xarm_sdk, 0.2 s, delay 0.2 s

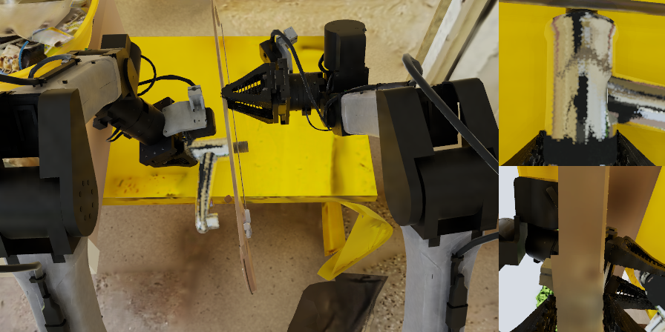R 435 38 132, -3 100 -6, 16 -5 -98, 33. L 403 115 25, 4 -51 -86, -99 -10 1, 42. Camera -9 8 709, 49 0 -87, -1 -100 -1
right.set_servo_cartesian([434.9, 37.9, 132.3, -93.4, -9.4, 2.1])
right.set_gripper_position(296)
left.set_servo_cartesian([402.7, 114.8, 24.7, 179.2, -30.7, -83.8])
left.set_gripper_position(379)

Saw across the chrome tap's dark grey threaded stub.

right.set_servo_cartesian([353.6, 24.6, 109.4, -93.2, 0.3, 3.0])
right.set_gripper_position(0)
left.set_servo_cartesian([402.2, 116.3, 20.7, 179.2, -29.7, -84.1])
left.set_gripper_position(0)
